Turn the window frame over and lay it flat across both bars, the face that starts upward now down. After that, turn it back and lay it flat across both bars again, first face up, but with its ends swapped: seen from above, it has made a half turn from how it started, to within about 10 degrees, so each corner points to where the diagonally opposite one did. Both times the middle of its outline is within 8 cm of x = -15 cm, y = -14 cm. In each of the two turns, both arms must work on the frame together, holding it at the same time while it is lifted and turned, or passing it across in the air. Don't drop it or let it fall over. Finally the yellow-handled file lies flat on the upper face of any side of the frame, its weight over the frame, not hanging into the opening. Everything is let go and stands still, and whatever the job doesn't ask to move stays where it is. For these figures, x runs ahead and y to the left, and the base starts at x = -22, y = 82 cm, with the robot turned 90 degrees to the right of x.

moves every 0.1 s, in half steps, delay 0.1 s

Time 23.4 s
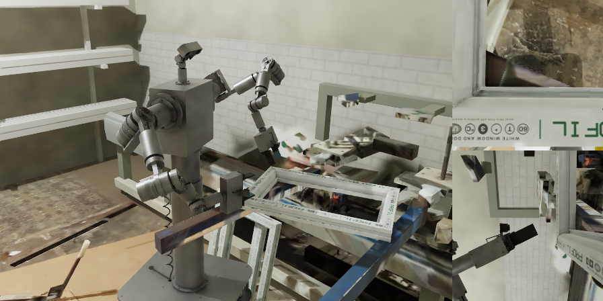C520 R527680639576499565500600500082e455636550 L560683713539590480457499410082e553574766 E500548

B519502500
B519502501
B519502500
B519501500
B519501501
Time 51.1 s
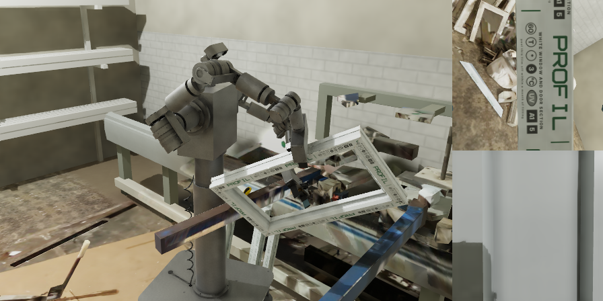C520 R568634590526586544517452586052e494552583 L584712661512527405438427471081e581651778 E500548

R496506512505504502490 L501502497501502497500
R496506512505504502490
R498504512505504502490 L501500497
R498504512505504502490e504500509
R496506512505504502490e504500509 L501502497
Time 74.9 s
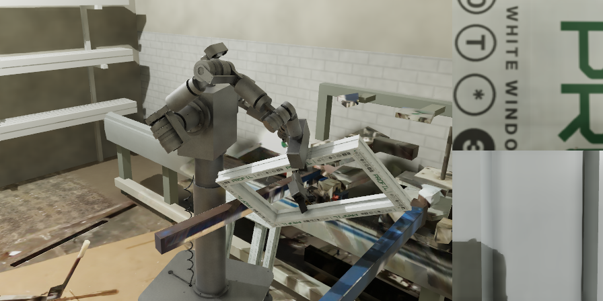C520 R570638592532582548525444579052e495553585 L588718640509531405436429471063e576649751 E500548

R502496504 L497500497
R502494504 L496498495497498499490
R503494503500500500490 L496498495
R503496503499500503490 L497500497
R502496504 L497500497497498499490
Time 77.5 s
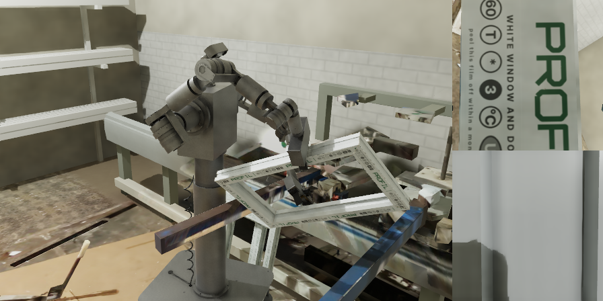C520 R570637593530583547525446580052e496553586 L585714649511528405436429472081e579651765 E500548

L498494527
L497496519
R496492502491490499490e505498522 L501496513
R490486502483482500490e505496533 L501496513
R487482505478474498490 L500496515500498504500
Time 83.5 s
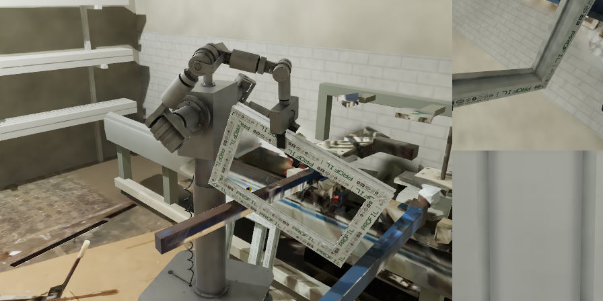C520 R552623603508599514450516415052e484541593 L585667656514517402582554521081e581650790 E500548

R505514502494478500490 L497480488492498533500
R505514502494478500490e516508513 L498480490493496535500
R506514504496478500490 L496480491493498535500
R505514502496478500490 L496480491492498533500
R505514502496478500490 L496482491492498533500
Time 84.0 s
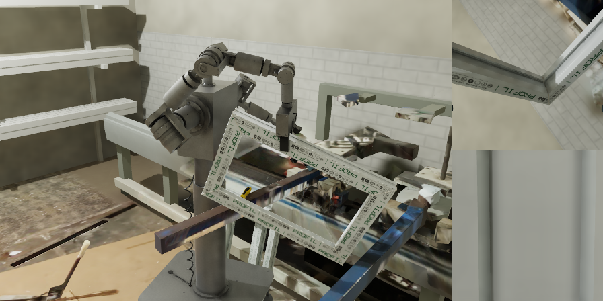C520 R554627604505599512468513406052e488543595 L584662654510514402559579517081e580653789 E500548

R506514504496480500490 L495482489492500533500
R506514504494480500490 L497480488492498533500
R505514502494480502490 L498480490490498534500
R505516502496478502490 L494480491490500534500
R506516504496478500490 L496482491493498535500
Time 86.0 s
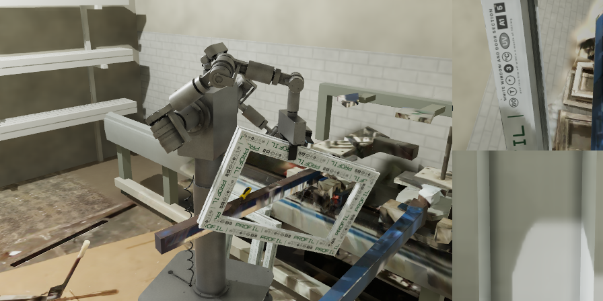C520 R557637608498600506526506404052e497550596 L582647646507498400474597496081e572664780 E500548

R502506499500492500490 L498496496499500507500
R502504499500492500490 L500494496499500507500
R504504498500490500490 L498496496499500507500
R502504499500492500490 L499498498498500505500
R502504499502492499490 L498500496
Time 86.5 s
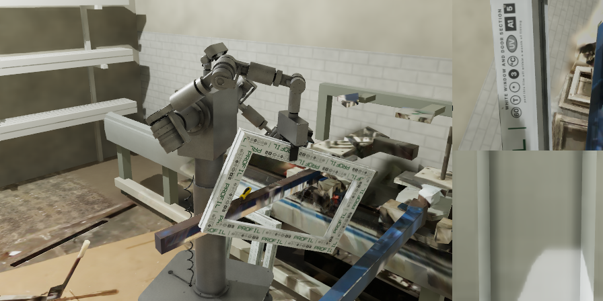C520 R558638608498600506533507406052e498551595 L582646645507497400468595495081e572664779 E500548

R504504500503492501490 L498498496500500504500
R504504500503490501490 L500498496
R504504500502490499490 L500498496
R504504498502490499490 L498500496499500503500
R504504498503490501490 L498500496
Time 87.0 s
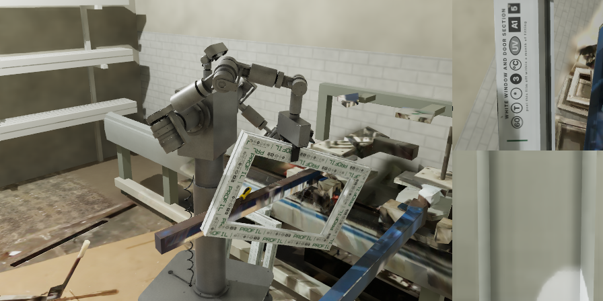C520 R559638609497600509540509409052e499553594 L582645644508497400465594494081e571664778 E500548

R504504500503490501490 L500498496500500504500
R504504500502490499490 L498498496
R502504499500494500490
hold
hold
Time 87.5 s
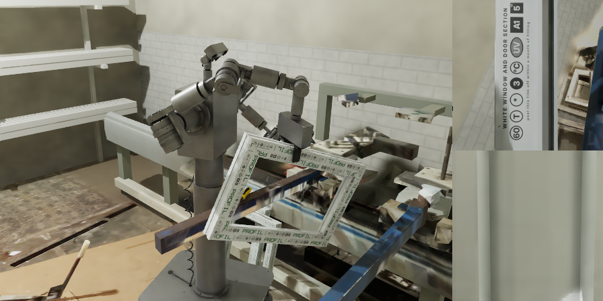C520 R559639609496599510546511412052e501554593 L582645643508496400463593494081e571665777 E500548

hold
L501502487498502501500
L503502475
L505502474497502499500
L504500477
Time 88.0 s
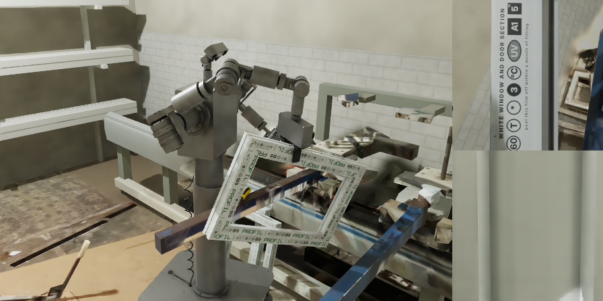C520 R559639609496599510546511412052e501554593 L582646640507495400463593493081e570665774 E500548

L504500477
L502500473
L502500473
L502500478
L501498476498502501500
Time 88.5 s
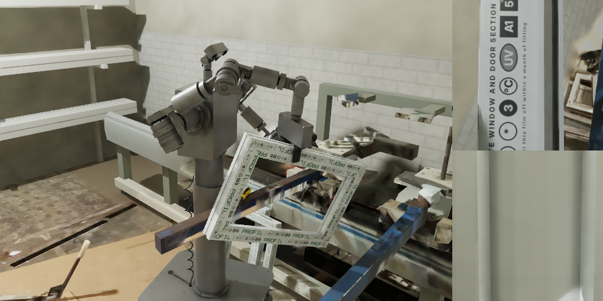C520 R559639609496599510546511412052e501554593 L583646633506495400463593493081e569665767 E500548

L500498474
L500498474
L500498478
L501496476
L502496473
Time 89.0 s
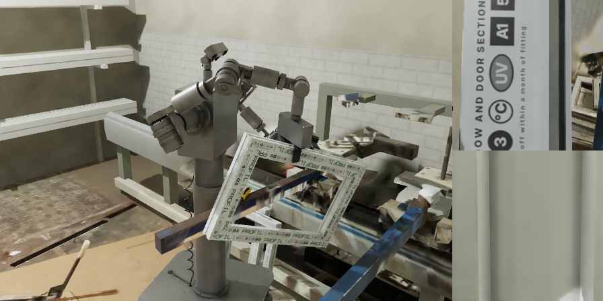C520 R559639609496599510546511412052e501554593 L583646627505494400462592493081e567664760 E500548

L501498476
L500496474
L500494474
L500496485
L500496489499500498494
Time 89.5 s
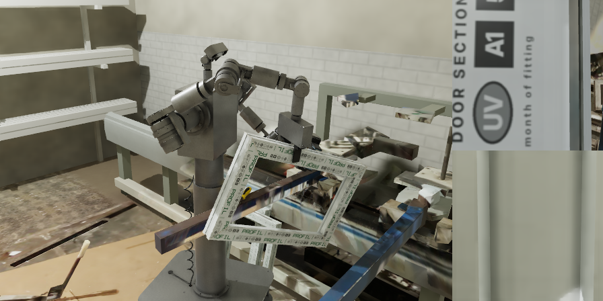C520 R559639609496599510546511412052e501554593 L583645620505494400462592493081e566663753 E500548

L500496485499500498494
L500498489500500500492
L501500497500500500493
L502500499500500500491
L499500498500500500493
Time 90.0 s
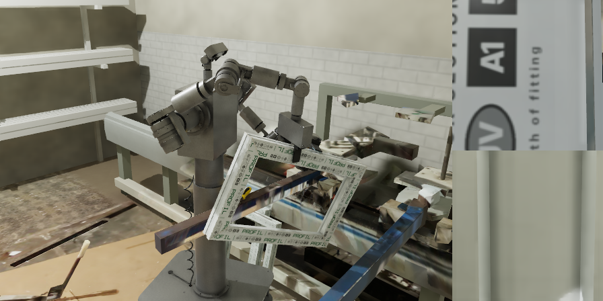C520 R560639609496599510546511412052e501554593 L584645618505494400463593493069e565662751 E500548

L499500498500500500489
L501498497500500500490
R504502498504500494490 L506492498504500494460
R509502496508498488490 L512486497508500488460
R506500498506498493490 L508488499506500493460
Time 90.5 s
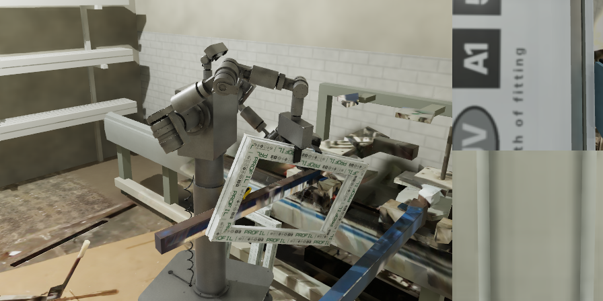C520 R561639608500599512546511412052e500554592 L585644617505497400466594495063e567660751 E500548

R504500498506500493490 L506490500506500493490
R508502499509500490490 L508488499507500491490
R509502496507498491490 L512484497506500489490
R506502498505498491490 L509488496505500491490
R506502498507498491490 L508488499505500491490
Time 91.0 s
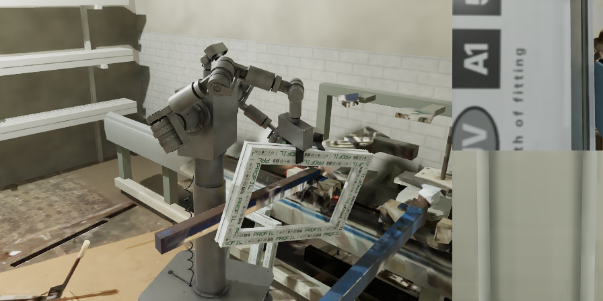C520 R563639608508598519547513413052e496552586 L587642617506503400475597501063e575651752 E500548

R506502498508500493490 L508488499506500493490
R506500500506498493490 L507490497506500493490
R506502500504498494490 L506490498504500494490
R504502498504500494490 L506492498504500494490
R504502498504500494490 L506492498504500494490
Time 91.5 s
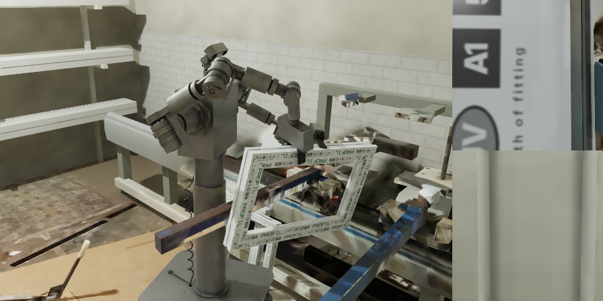C520 R565639607515596524548514414052e494551581 L589640617506508400481598506063e579643752 E500548

R504502498504500494490 L506492498502500495490
L504494498
R503502501501498497490 L502494499502500499490
R503502501503498497490 L504494498503500497490
R503502501503498497490 L504494498503500497490
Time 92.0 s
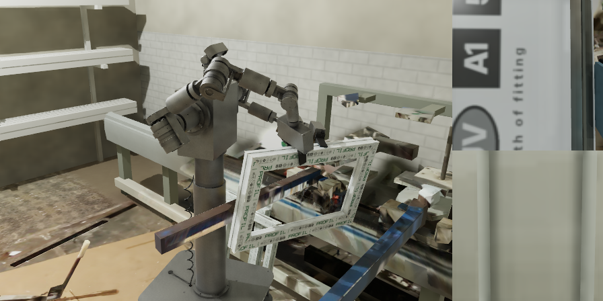C520 R566640607519594527549514414052e492551578 L590639616506510401486599509063e581639752 E500548

R504502498503500497490 L504494498503500497490
R502504499503498497490 L504494498503500497490
R503504501503498497490 L504494498503500497490
R503502501503498497490 L504496498503500497490
R502502499502498495490 L504496498502500495490
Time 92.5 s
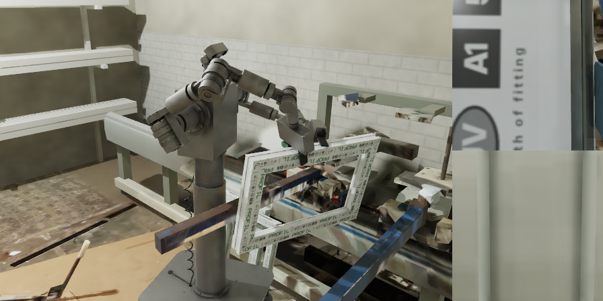C520 R567640607522593530549515414052e491552575 L591638616507513401489599512063e583634752 E500548

R504504498 L504494498
R504504500503498497490 L504494498501500497490
R504502500505498496490 L504496498503498497490
R502502499502498495490 L504494498503498497490
L502494499
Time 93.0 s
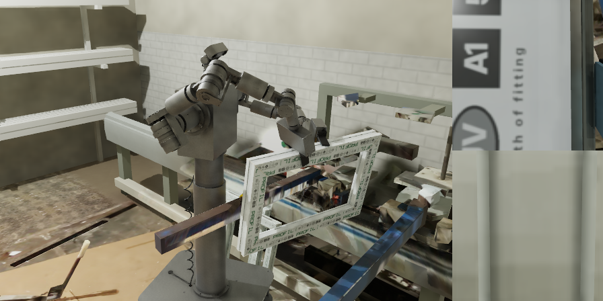C520 R568641607526591532550516415052e491553573 L592637616508515401493599515063e584631751 E500548

L502496499
hold
hold
hold
R501502502500500500530
R500500500500500500530
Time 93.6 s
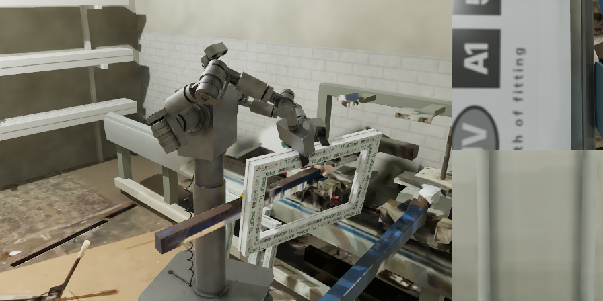C520 R568640607527591532551515415056e490552572 L592637616508516402494599515063e584629751 E500548

R500500500500500500522
hold
hold
hold
hold
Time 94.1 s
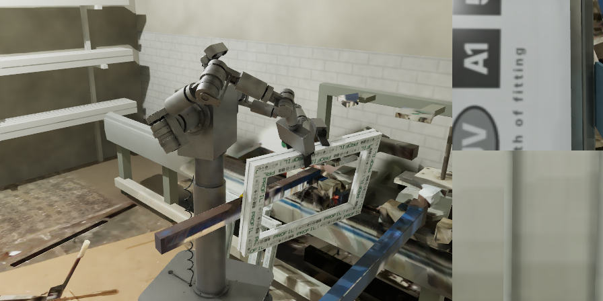C520 R568640607527591533551515416081e490552572 L592637616508516402493599515063e584629751 E500548

R496490495
R493480492
R494474491
R494474490
R494476490
R495482493
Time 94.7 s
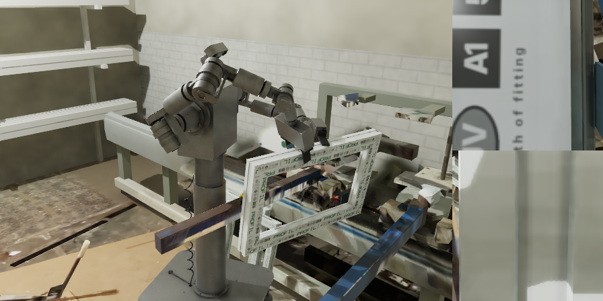C520 R566635605527591533551515416081e487550572 L592637616508516402493599515063e584629751 E500548

R495480493
R494476491
R494476491
R494476491
R494474490
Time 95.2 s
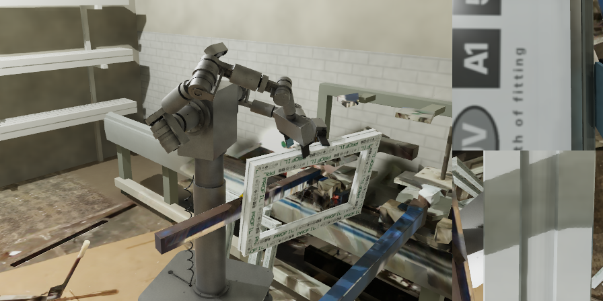C520 R565629603527591533551515416081e484548572 L592637616508516402493599515063e584629751 E500548

R495480493
R491482495505504502500 L510504503502494495490
R486480493510506503500 L519510505506486489490
R490482491507504501500 L517510504506486489490
R485486495515512505500 L519508505506484489490
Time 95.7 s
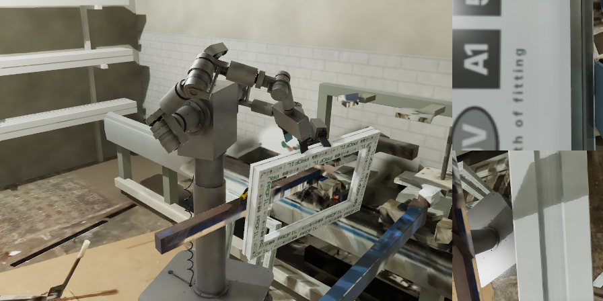C520 R562623601526590536549519415081e481547570 L594638616515518403496598517063e585627751 E500548

R479490496525520509500 L525508507506480489490
R488496496516510507500 L514504503503488492490
R492504497515512505500 L510504503503492492490
R488508498523522508500 L515506505505486491490
R490514497524524512500 L517504506505486491490
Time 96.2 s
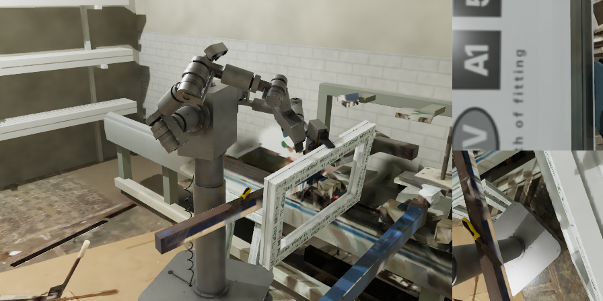C520 R559621601527584547535537414081e477549563 L600640618530520407499598521063e585622749 E500548

R494516496522524513500 L515500505504488490490
R497522497522526513500 L515500505503488492490
R499526498522526511500 L514500503503488492490
R502528499517524510500 L512500504503488492490
R504528500515522511500 L510500503503492492490
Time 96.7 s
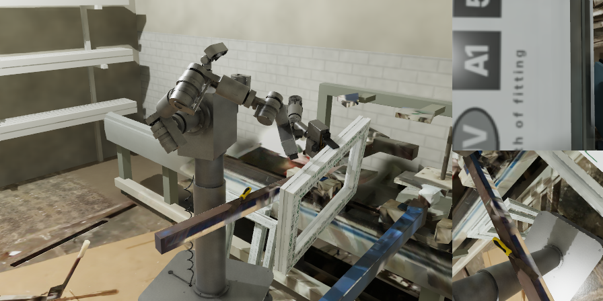C520 R558627600532576557509558419081e474553556 L604641620543521412501597524063e584618746 E500548

R504522498512518508500 L508500503502494495490
R504522498509516507500 L508498503502494495490
R506524500509518507500 L508498503502494495490
R509526501509518507500 L508498503502494495490
R504516500506512504500 L505500502502496495490
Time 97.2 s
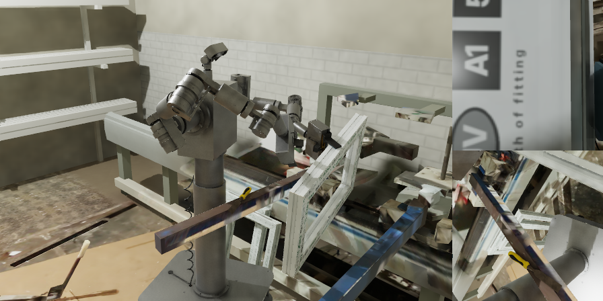C520 R560633600537572559490566426081e475556553 L606640621550521416501597525063e583617744 E500548

R504516500504510505500 L505498502501496493490
R509522501505514507500e510504503 L508498503502494495490
R510526503507516508500 L508498503502496495490
R508524503507514506500 L505496502502496495490
R509524501504514505500 L505498502502494495490
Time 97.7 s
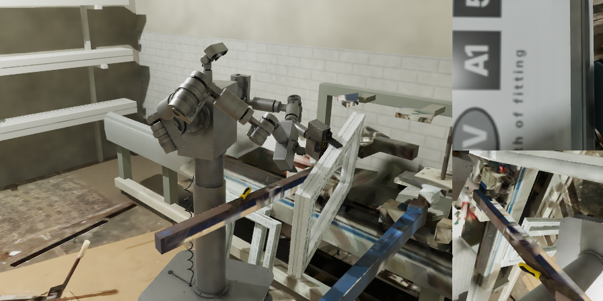C520 R562639600541571558477569432081e476558552 L608640621555521419502597526063e582617742 E500548

R512524502504516505500 L505496502502496495490
R510524503504514505500 L506496504502496495490
R510524503504514505500 L508496503501496493490
R508520503502512506500 L505498502502498495490
R508520503502510504500 L503498503502496495490
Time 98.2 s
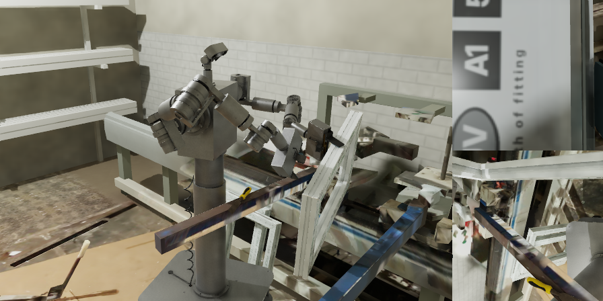C520 R565645600546571554464570439081e479561551 L610639622559520421502597526063e582617741 E500548

R512522504502512504500 L505496502502496495490
R510524504502512504500 L505496502502496495490
R510524504502512504500 L506494504502496495490
R510526504504514505500 L506494504502496495490
R506516504503508501500 L503496501
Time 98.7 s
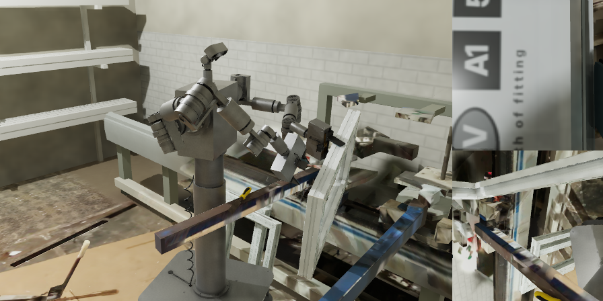C520 R569651601550571549454570445081e482563551 L611639623562519424502597526063e581617740 E500548

R506514504501506502500 L503496501500498496490
R512522504499510503500 L505496502500496496490
R513524506501512502500 L506496504e498490494
R511524506501512502500 L504494505503496497490e498488496
R512524508501512502500 L506492504502494495490
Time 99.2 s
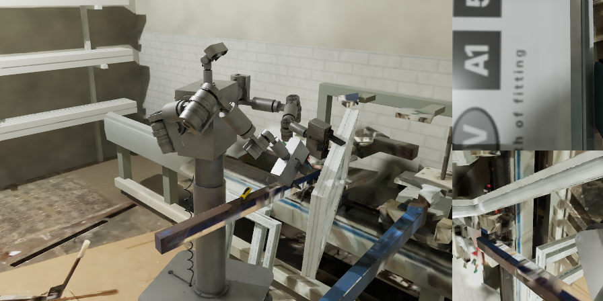C520 R572657602553572545448569450081e485567550 L612638624565518426501597525063e580616739 E500548

R509522507501510502500 L503494503502498495490
R509522507501510502500 L503494503502498495490
R512522508501510502500 L506494504500496496490
R510524509500510500500 L503494503500496496490
R510524509500512500500 L503494503502496495490
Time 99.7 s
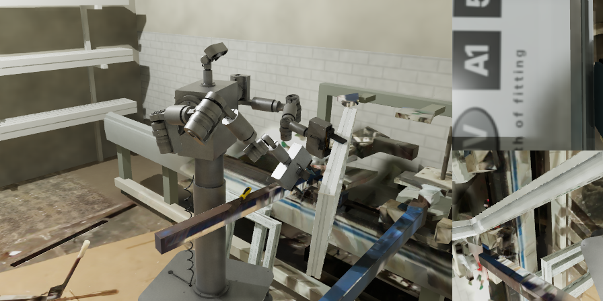C520 R575663603557572539442569456081e488574548 L613637625568517429501597524063e580615738 E500548

R511524511501512502500 L504492505
R513524510500510500500 L504492505503498497490
R512524513499510498500 L504492505501496497490
R509524511499510498500 L503492503500496496490
R509524511499510498500 L504492505500496496490
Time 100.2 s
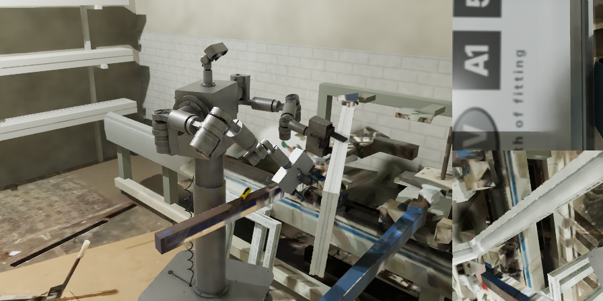C520 R579669605562572531438569463081e493585546 L614635626571517432500597524063e579615737 E500548

R512524513499512498500 L504492505
R510524513500510500500 L504490505500496496490
R510524513500510500500 L504490505500494496490
R510522513498510496500e519546505 L503492503
R509522516498510494500e517548506 L502492504501498497490
